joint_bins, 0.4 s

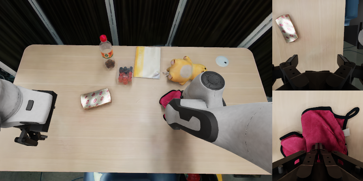R joints 4 14 -3 -145 0 161 41, 467 -245 52, 3 -1 -100, -100 -9 -3, 1. L joints 1 -40 0 -154 1 113 46, 331 256 305, -1 2 -100, -100 2 1, 85. Camera 253 -19 788, 37 1 -93, 3 -100 1

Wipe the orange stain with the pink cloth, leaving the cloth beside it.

113 121 124 116 131 134 106 0 128 128 128 128 128 128 128 255
